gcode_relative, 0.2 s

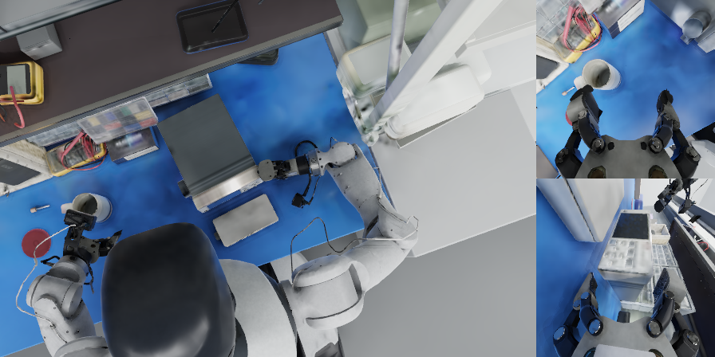R 334 -209 59, 11 98 -13, 1 13 99, 101. L 323 254 157, 60 -31 -73, -55 -83 -10, 99. Camera 103 -164 1394, 16 -5 -99, -32 -95 -1

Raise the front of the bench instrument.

T1 G91 G1 X0.7 Y6.0 Z-0.1 A0.2 B0.0 C-0.1 S100.9
T2 G91 G1 X-6.9 Y-22.6 Z-6.5 A1.9 B2.0 C-3.5 S91.0
